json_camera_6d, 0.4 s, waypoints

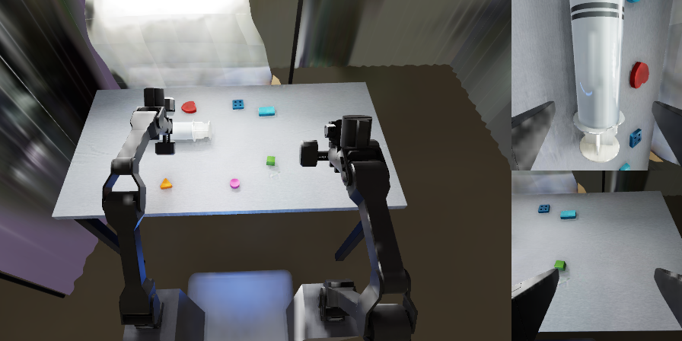R 197 -63 785, -3 -31 95, 100 -2 3, 86. L -299 -150 1048, -2 -8 100, 1 -100 -8, 86. Camera 918, 0 -54 -84
{"right": {"position": [0.197, -0.063, 0.785], "rotation": [-0.005, -0.950, -0.313, 0.999, -0.015, 0.031], "gripper": 0.086}, "left": {"position": [-0.299, -0.150, 1.048], "rotation": [-1.000, -0.008, -0.023, 0.009, -0.997, -0.077], "gripper": 0.086}}

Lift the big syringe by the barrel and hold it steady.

{"right": {"position": [0.197, -0.063, 0.785], "rotation": [-0.005, -0.950, -0.313, 0.999, -0.015, 0.031], "gripper": 0.086}, "left": {"position": [-0.300, -0.150, 1.052], "rotation": [-1.000, 0.013, -0.016, -0.012, -0.997, -0.082], "gripper": 0.086}}
